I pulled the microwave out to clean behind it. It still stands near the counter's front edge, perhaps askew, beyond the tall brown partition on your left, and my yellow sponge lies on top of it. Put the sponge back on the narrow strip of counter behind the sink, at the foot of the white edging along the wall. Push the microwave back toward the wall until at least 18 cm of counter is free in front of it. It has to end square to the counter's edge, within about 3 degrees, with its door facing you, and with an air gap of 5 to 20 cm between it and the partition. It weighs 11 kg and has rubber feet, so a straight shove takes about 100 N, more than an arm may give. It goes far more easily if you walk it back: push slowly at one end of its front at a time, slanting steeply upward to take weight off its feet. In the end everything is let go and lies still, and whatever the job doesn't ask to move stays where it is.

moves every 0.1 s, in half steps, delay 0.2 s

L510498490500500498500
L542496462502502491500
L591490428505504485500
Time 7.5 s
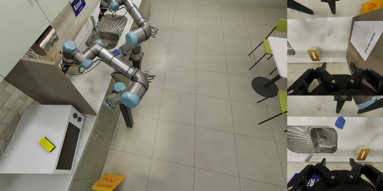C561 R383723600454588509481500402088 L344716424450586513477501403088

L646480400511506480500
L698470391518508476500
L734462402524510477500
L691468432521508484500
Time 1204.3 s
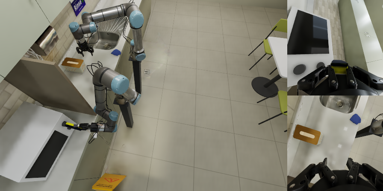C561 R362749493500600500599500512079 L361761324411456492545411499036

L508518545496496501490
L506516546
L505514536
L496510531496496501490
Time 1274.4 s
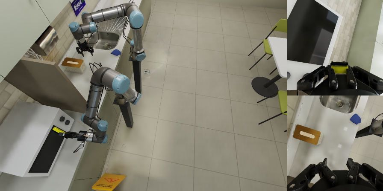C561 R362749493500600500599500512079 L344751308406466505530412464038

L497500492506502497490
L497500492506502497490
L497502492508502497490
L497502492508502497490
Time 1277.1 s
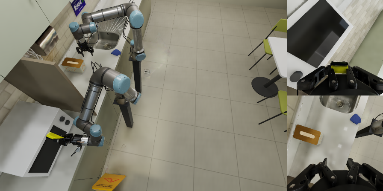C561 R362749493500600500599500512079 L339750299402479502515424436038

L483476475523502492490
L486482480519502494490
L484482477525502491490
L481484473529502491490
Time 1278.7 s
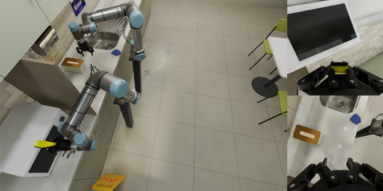C561 R362749493500600500599500512079 L330744286400496499502464407038

L458498473549500477490
L457498475547500477490
L466498482534500484490
L467494484528500485490
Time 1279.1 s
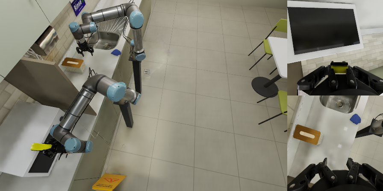C561 R362749493500600500599500512079 L325744283400506500500485401038

L465492486524500485490
L472494489516500489490
L468494490512498488490
L463498488508498486490
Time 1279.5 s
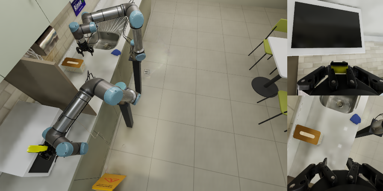C561 R362749493500600500599500512079 L321744280401513501499498400037

L470498491504500489490
L466502490502500489490
L464504490500500490490
L470504493499500492490
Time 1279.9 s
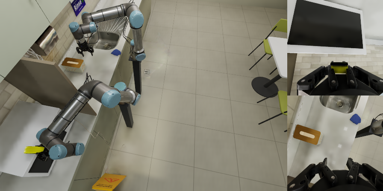C561 R362749493500600500599500512079 L317743279402518501499502400037

L468506494499500492490
L468506494497500492490
L471506495497500492490
L471508495497500492490
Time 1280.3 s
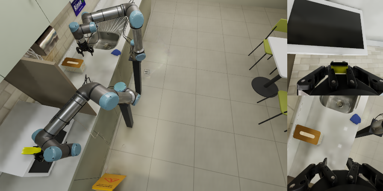C561 R362749493500600500599500512079 L313744278402521501499502400037

L471510495497500492490
L471510495497500492490
L475510496499500494490
L477510496
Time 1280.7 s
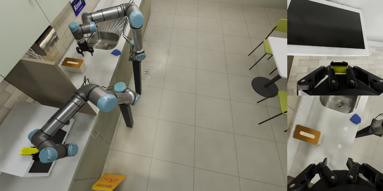C561 R362749493500600500599500512079 L310745277403524501500501400037

L479510498499500496490
L481510497
L482510499
L484508499497500496490
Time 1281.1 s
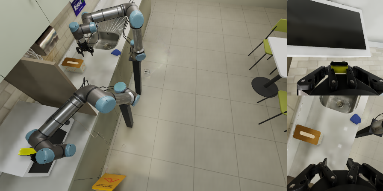C561 R362749493500600500599500512079 L307746277404526501500501400037

L486506499
L487506498
L488506500
L490506500
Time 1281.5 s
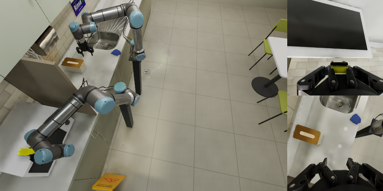C561 R362749493500600500599500512079 L306747276404527501500500400037

L490506500
L490506500
L490506500
L490506500
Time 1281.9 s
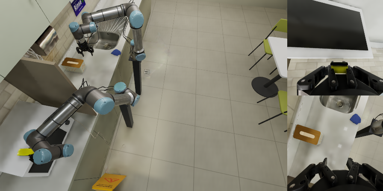C561 R362749493500600500599500512079 L304748276404528500500500400037

L492506499500500498490
L492504499
L494504499
L494504501
